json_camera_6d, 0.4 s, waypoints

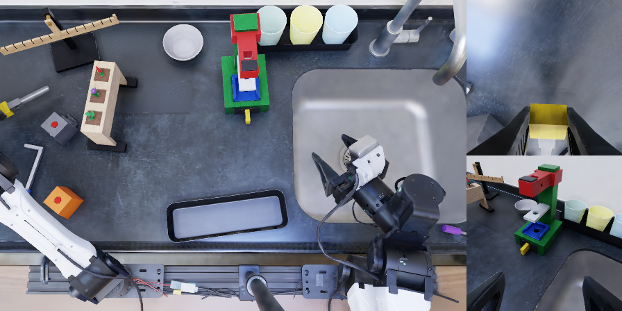R 181 -11 712, -50 -69 52, 85 -52 13, 65. L -543 -102 890, 19 12 97, -52 -83 20, 30. Camera 885, 0 -24 -97
{"right": {"position": [0.181, -0.011, 0.712], "rotation": [-0.184, -0.506, -0.843, 0.847, -0.517, 0.126], "gripper": 0.065}, "left": {"position": [-0.543, -0.102, 0.890], "rotation": [-0.831, 0.547, 0.099, -0.521, -0.829, 0.201], "gripper": 0.030}}

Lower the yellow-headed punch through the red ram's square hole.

{"right": {"position": [0.181, -0.011, 0.712], "rotation": [-0.184, -0.507, -0.842, 0.847, -0.517, 0.126], "gripper": 0.065}, "left": {"position": [-0.459, -0.132, 0.774], "rotation": [-0.963, 0.264, -0.045, -0.265, -0.964, 0.015], "gripper": 0.000}}
